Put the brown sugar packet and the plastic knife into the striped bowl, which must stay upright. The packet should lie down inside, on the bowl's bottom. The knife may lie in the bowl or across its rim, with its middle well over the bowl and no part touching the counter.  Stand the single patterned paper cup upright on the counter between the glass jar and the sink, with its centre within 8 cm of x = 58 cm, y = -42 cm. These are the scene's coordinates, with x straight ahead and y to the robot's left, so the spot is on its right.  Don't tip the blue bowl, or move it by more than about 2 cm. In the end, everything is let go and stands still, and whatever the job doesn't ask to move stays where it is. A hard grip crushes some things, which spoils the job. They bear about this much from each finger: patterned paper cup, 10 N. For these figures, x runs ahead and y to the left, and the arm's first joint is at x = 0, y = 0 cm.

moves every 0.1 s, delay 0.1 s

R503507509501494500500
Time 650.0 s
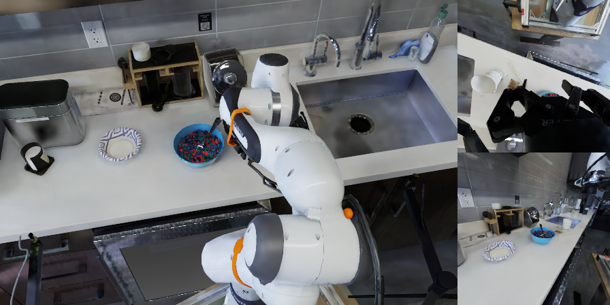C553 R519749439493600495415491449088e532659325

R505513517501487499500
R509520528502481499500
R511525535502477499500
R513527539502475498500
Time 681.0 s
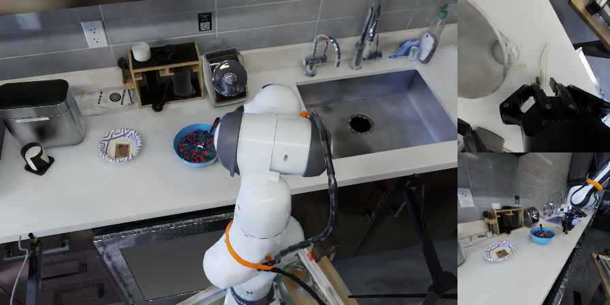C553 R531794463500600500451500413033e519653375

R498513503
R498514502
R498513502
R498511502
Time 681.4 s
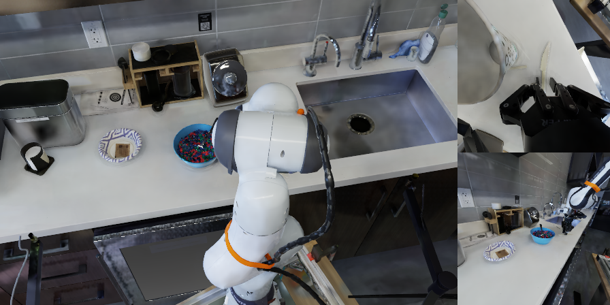C553 R531796463500600500451500413033e518654377

R498508503
R498506503
R497505503
R497505503
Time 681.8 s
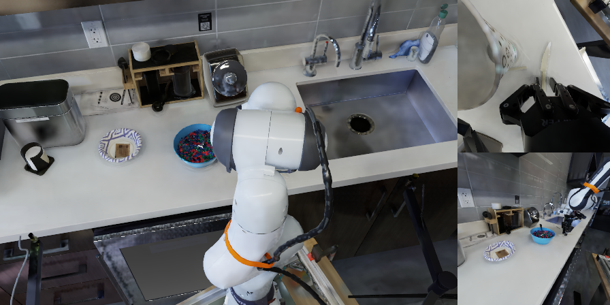C553 R531797463500600500451500413033e518654378

R498505503
R500503503
R501503502
R501503501
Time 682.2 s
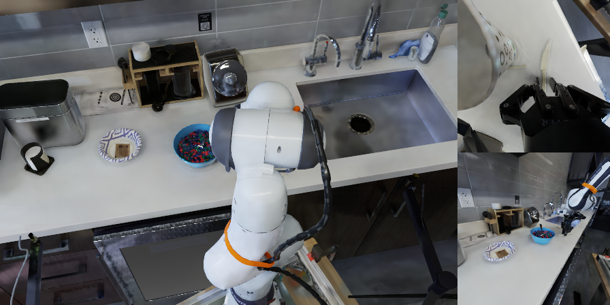C553 R530798464499600501451500413033e517654379

R501503500
R501503499
R501503499
R501503498
R501503498
R501503498
R501503498
R501503498499500499466
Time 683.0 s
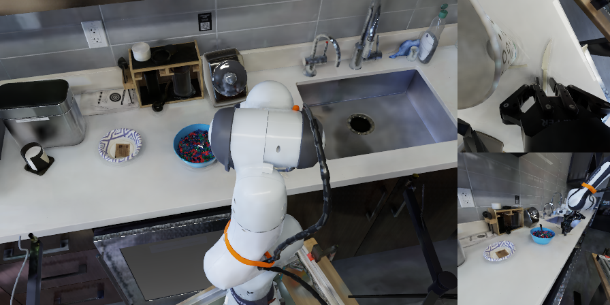C553 R530798464499600501451500413033e517654379

R501503498499500499466
R501503497499500499469
R501501496499500499479
R502498495499500499489e503499495
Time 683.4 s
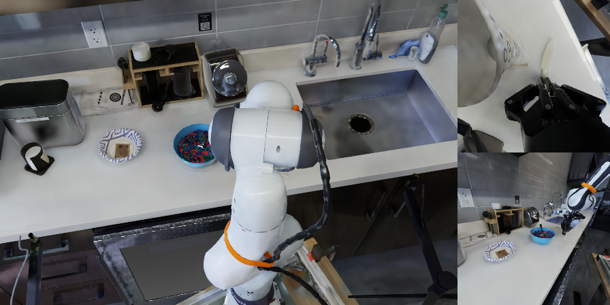C553 R530798465499600501451500413010e517654379

R502495494499501499490
R502481494499501499490
R502468494499501499490
R500451494
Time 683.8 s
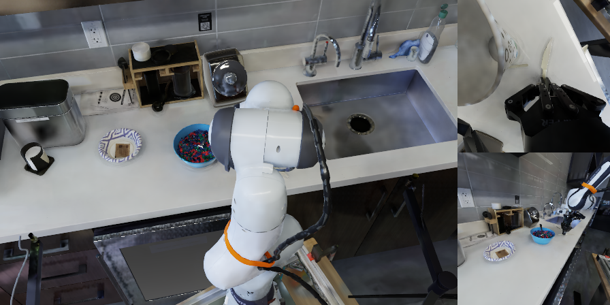C553 R530797465501600500452501412010e518654377

R499438495
R499446495
R501460493
R503476491
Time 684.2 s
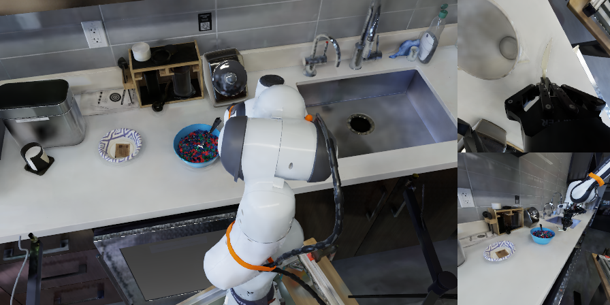C553 R529785466500600500452500412010e522653370

R504486490
R503490491
R503490491
R502490493
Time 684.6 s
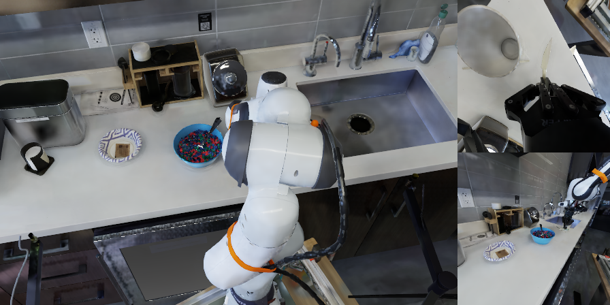C553 R530783465500600500451500413010e524652367

R501492495
R500495496
R499498497
R499501498
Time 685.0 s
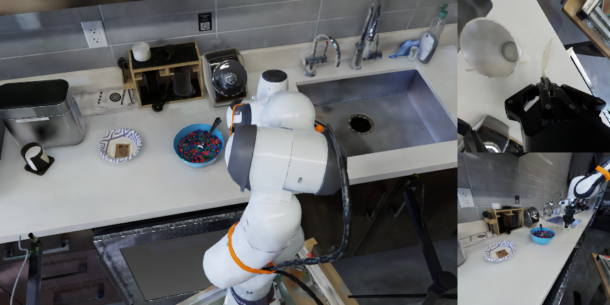C553 R530781464500600500450500413010e525652364

R499502500
R500502501
R500502502
R501501502
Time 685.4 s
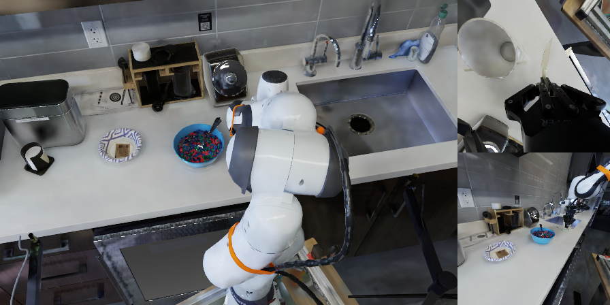C553 R530781463500600500451500413010e525652363

R501501502
R501501502
R501501502
R501501502
R501501502
R489495504
R478487505500500499490
R465482507499500498490
R457479507
R453477507498499498490
R466482504
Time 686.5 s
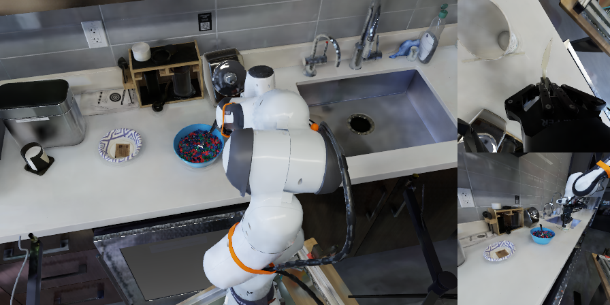C553 R519777465502600499451500413010e523652364

R467484503499500498490
R465486503
R458487504498500498490
R466489503
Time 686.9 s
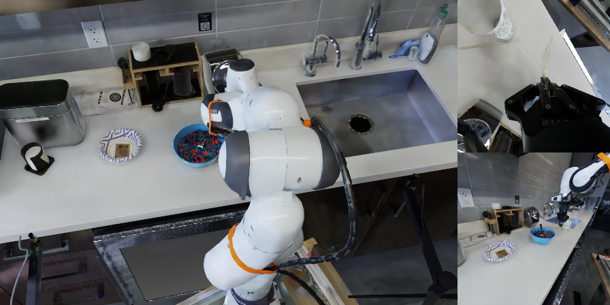C553 R508773467504600499451501413010e522652364

R464492505
R462495506498501498490
R455497507497501498490
R463499506497501499490
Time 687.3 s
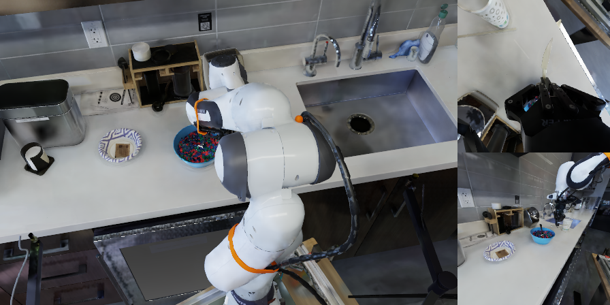C553 R497771468506600499452502412010e519652366

R460500507497501499490
R458501508497501499490
R453500508497501499490
R461500506497501499490
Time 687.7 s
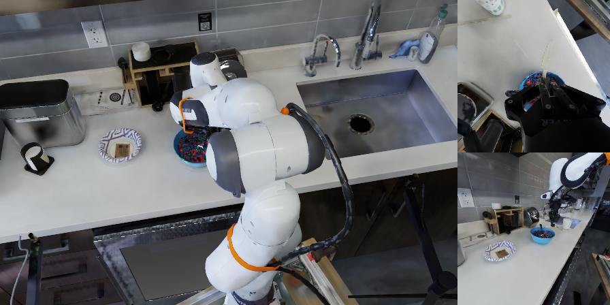C553 R486771469509600498452502412010e515652370

R459500507497501499490
R458500507496502499490
R452500508496502499490
R461500506497501500490
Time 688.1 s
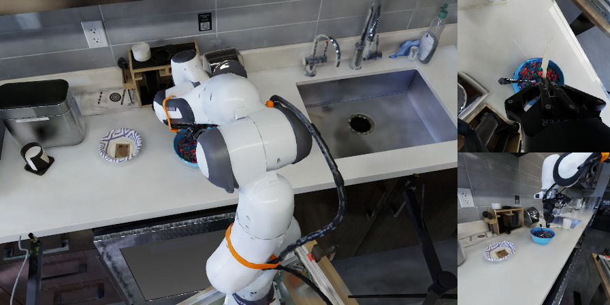C553 R475771471511599497452502412010e510653374

R459501507497501499490
R457501507496501499490
R451500507496502499490
R460500506497501499490
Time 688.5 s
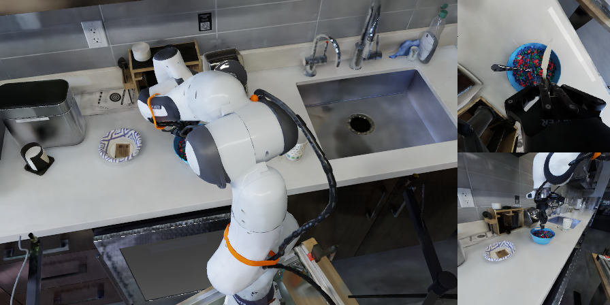C553 R464771472512599496452502412010e504655378

R458501507497501499490
R456501507497501499490
R451501508496501499490
R460501506496501499490
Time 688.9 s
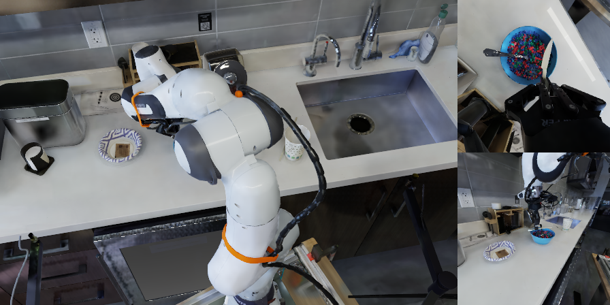C553 R452771474514599495452502412010e498657383

R458502506496501499490
R456502507497502499490
R450501508497502498490
R459501506497501499490
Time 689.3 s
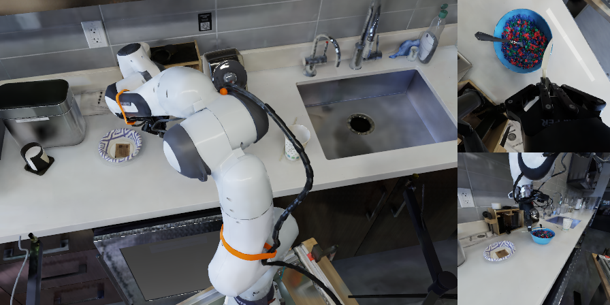C553 R441771476516599494452502412010e491661387

R457503506497501499490
R455504506496501499490
R450504507496501498490
R459504506497501499490
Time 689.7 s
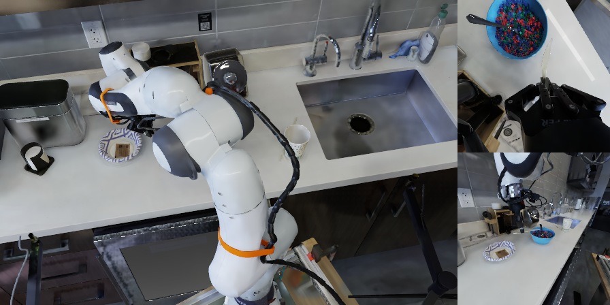C553 R430771477517598492452502412010e485665391

R457508507497501499490
R455511506497501499490
R450513507496501498490
R459511505497501499490
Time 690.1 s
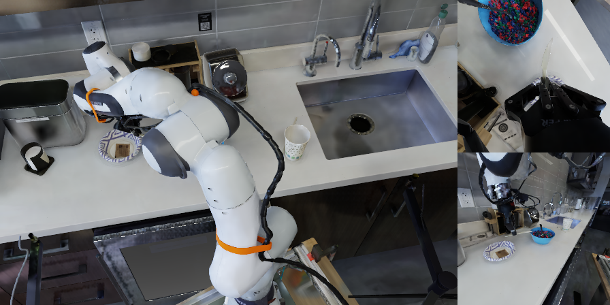C553 R419773479519598491452502412010e478671395

R460518505497501499490
R464523505497501499490
R468523504497501499490
R473524503
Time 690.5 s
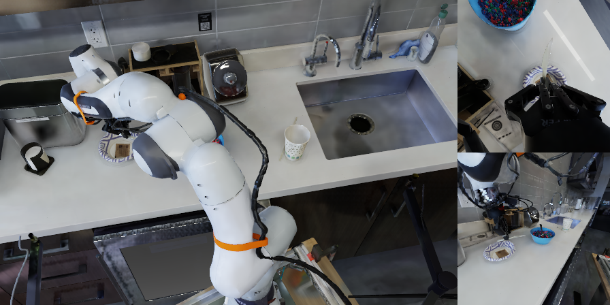C553 R410779480521597490452502413010e471679400

R479523502
R483520500
R486514499
R488512498
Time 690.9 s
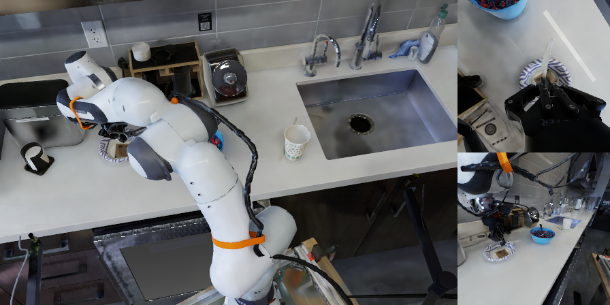C553 R407786481522597490452502413010e467684402

R489510498
R490510497
R490511498
R490511498
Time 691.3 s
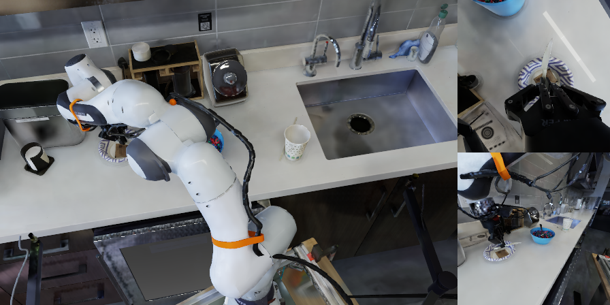C553 R407788481523597489451501413010e466686403

R489512499
R489510499
R489507500
R489505500
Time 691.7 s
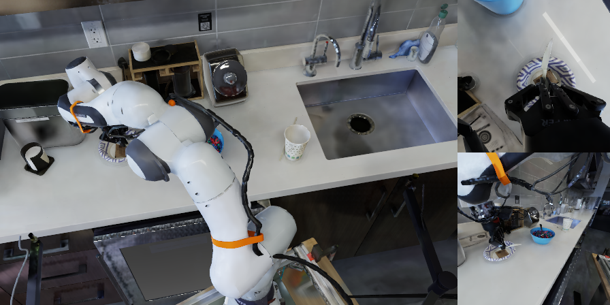C553 R407790481523597488451501413010e466687403

R489503500500501503514
R489503500500501503513
R489503500500500503513
R491503500500500502505
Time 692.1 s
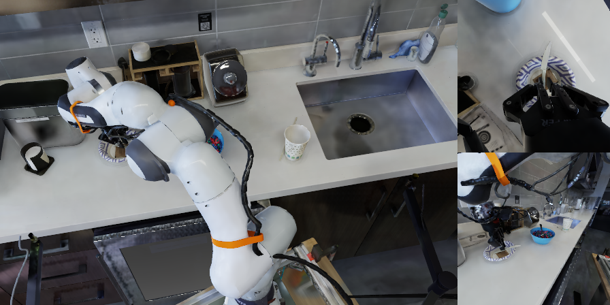C553 R406791481522597488451500413023e466687404

R494502500
R497501500
hold
hold
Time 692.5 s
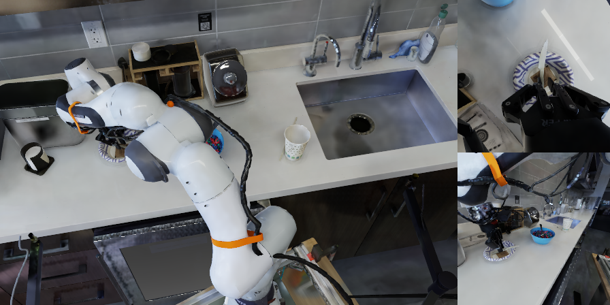C553 R404791481521597488451500413023e465688404

R502499501
hold
hold
hold
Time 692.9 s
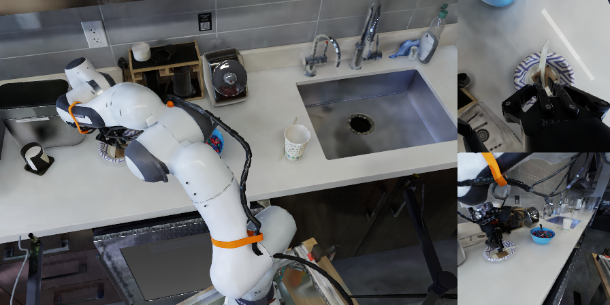C553 R404791481521597488451500413023e465688403

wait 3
R504488499
R506476498
R523464491503502503500
R541455482506504505500
R552457475507506506508
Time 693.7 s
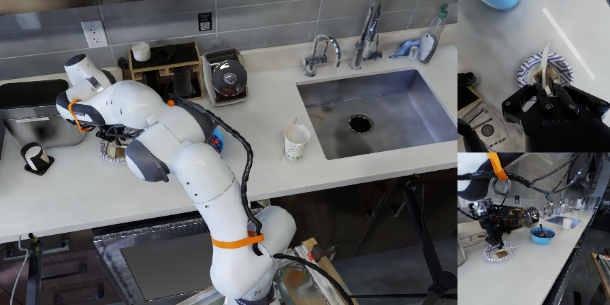C553 R406785483519598491450502414023e468683401

R557462468507506507508
R557468464507506507506
R543480467506505504500
R542482467506504504505
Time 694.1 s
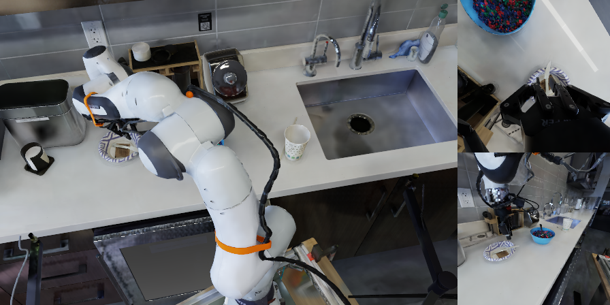C553 R419775479511599496444503417031e480669392

R542482469507504504505
R546480471508505504500
R538482475507504503500
R539481474507504504500
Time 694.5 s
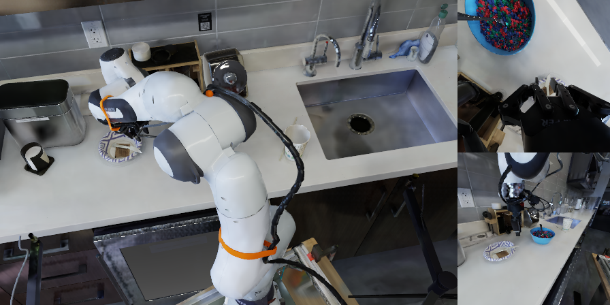C553 R429771475506600501440505420036e490660384

R540481475508504504500
R546480474509505505500
R537484477507503504500
R540485477507503504509
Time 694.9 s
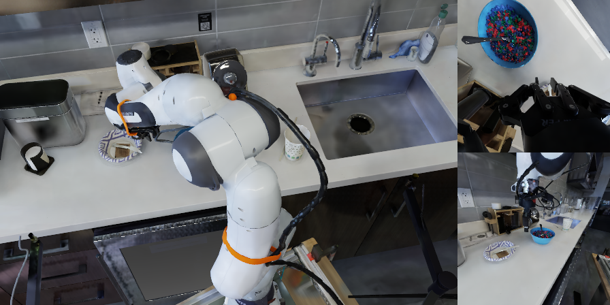C553 R439766471502600507437506423036e501655377

R542485478508504504509
R548486479509505505506
R539488481507504504500
R541489480507504505504
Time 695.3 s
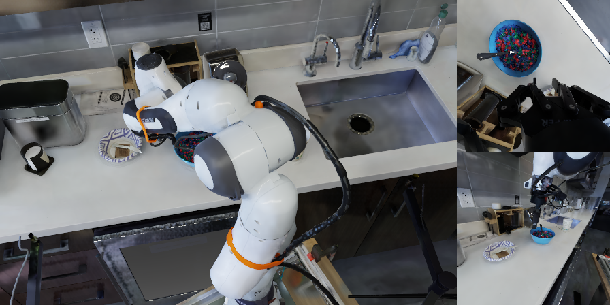C553 R450763468497599512433507426045e512652369

R542490481508504505505
R548491481510504505500
R538492483508503504500
R539493482508503504500
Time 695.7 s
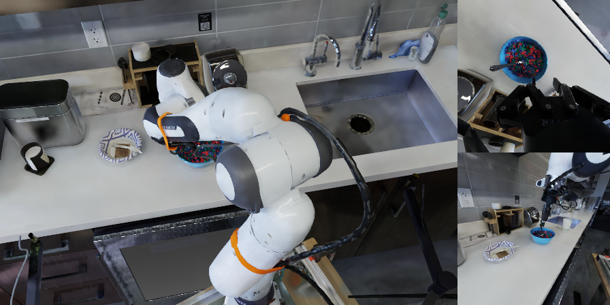C553 R462761466493598518429508430050e522652360

R541494483509504505500
R547495484510505505500
R538496486508504504500
R539496485508503504508
